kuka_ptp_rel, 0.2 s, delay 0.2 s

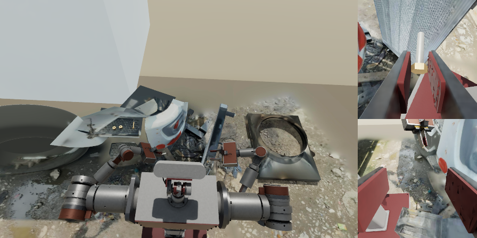R joints 108 -88 -63 -95 66 121 -78, 357 -212 180, 5 91 -42, 100 -5 -1, 51. L joints -89 -75 127 -114 -39 63 21, 406 142 33, 20 -73 -66, -87 -44 22, 15. Camera -141 11 1361, 55 0 -84, 5 -100 3

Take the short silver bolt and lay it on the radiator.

R: GRIP(50.0)
L: PTP_REL {A1 -7.79, A2 -9.34, A3 9.76, A4 5.13, A5 2.69, A6 2.08, A7 -1.00}
L: GRIP(0.0)
